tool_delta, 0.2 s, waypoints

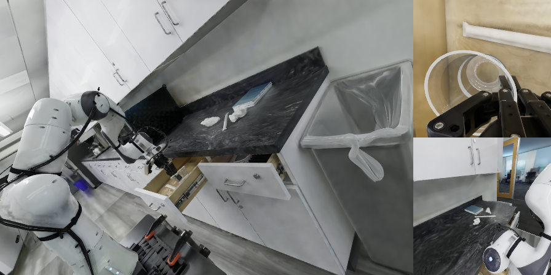R -450 434 951, 36 85 -39, -61 53 58, 8. Camera 324, -19 31 93, 85 53 0

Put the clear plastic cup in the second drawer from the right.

R497498502501497502499
